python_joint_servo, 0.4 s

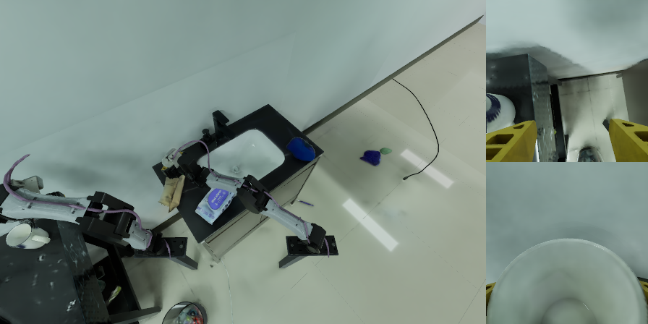R joints 60 165 139 8 6 2, 386 323 71, 56 77 -29, 81 -59 0, 83. L joints 84 86 92 -76 22 51, 93 629 261, 41 30 -86, 50 -86 -6, 52. Camera -166 -16 943, 53 -1 -85, -1 -100 1
right.servo_j([1.049, 2.873, 2.432, 0.140, 0.102, 0.031])
right.gripper.move(0.083)
left.servo_j([1.467, 1.492, 1.608, -1.318, 0.382, 0.888])
left.gripper.move(0.052)

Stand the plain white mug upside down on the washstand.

right.servo_j([1.049, 2.705, 2.270, 0.126, 0.104, 0.057])
right.gripper.move(0.061)
left.servo_j([1.240, 1.127, 1.150, -0.962, 0.719, 1.107])
left.gripper.move(0.068)
